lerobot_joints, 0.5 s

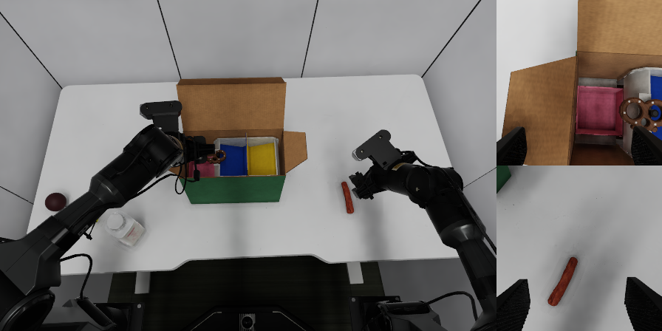R joints 2 72 -47 7 41 -37, 302 -273 203, 50 11 -86, 52 -83 19, 68. L joints -38 89 -75 22 61 -48, 337 141 236, 45 3 -89, 6 -100 0, 73. Camera 1 -1 880, 42 -1 -91, -1 -100 0
{"right_j1.pos": 1.8, "right_j2.pos": 71.9, "right_j3.pos": -47.4, "right_j4.pos": 7.5, "right_j5.pos": 40.8, "right_j6.pos": -36.8, "right_grip.pos": 68, "left_j1.pos": -38.3, "left_j2.pos": 88.9, "left_j3.pos": -75.3, "left_j4.pos": 21.8, "left_j5.pos": 60.5, "left_j6.pos": -48.2, "left_grip.pos": 73}

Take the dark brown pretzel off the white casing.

{"right_j1.pos": -13.2, "right_j2.pos": 81.5, "right_j3.pos": -51.9, "right_j4.pos": 14.8, "right_j5.pos": 45.5, "right_j6.pos": -63.9, "right_grip.pos": 69, "left_j1.pos": -44.9, "left_j2.pos": 100.3, "left_j3.pos": -84.4, "left_j4.pos": 23.3, "left_j5.pos": 61.4, "left_j6.pos": -53.3, "left_grip.pos": 74}
